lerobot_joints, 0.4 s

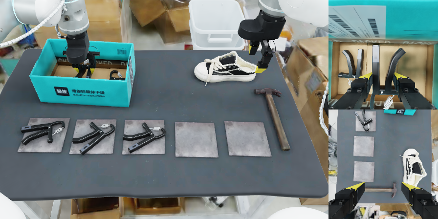R joints -16 67 16 102 -75 -5 38, 839 -336 249, 1 1 -100, 100 1 1, 85. L joints 94 44 6 56 82 5 80, 966 272 88, -2 0 -100, 4 100 0, 46. Camera 141 -4 849, 63 -3 -77, -2 -100 2
{"right_j1.pos": -15.8, "right_j2.pos": 67.2, "right_j3.pos": 15.6, "right_j4.pos": 102.1, "right_j5.pos": -74.7, "right_j6.pos": -4.6, "right_j7.pos": 38.4, "right_grip.pos": 100, "left_j1.pos": 94.2, "left_j2.pos": 43.9, "left_j3.pos": 6.1, "left_j4.pos": 55.5, "left_j5.pos": 82.3, "left_j6.pos": 5.4, "left_j7.pos": 80.0, "left_grip.pos": 54}

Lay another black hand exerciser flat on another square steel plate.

{"right_j1.pos": -15.8, "right_j2.pos": 67.2, "right_j3.pos": 15.6, "right_j4.pos": 102.1, "right_j5.pos": -74.7, "right_j6.pos": -4.6, "right_j7.pos": 38.4, "right_grip.pos": 100, "left_j1.pos": 102.8, "left_j2.pos": 47.1, "left_j3.pos": -5.0, "left_j4.pos": 58.9, "left_j5.pos": 79.6, "left_j6.pos": -1.3, "left_j7.pos": 78.5, "left_grip.pos": 0}
